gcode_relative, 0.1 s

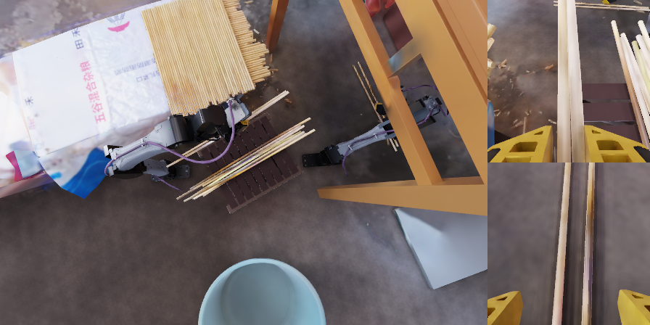R 268 -747 55, 68 26 -69, 34 -94 -2, 60. L 122 5 384, 36 -76 -55, -91 -41 -2, 16. Camera -114 26 1028, 13 -1 -99, -9 -100 0

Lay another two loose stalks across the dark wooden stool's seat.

T1 G91 G1 X2.2 Y1.1 Z-9.4 A-0.1 B1.3 C-0.5 S60.3
T2 G91 G1 X-13.4 Y-8.7 Z-10.9 A1.5 B0.7 C0.3 S0.0
